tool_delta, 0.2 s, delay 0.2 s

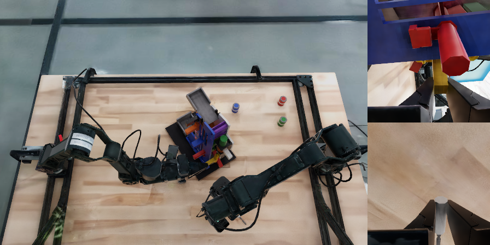R 146 983 163, 1 100 1, 77 -1 64, 11. L 56 941 289, 98 4 19, 6 -100 -8, 12. Camera 1041, -1 90 43, 100 1 0

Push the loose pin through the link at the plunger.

R520496487492518472489 L500500500500500500488
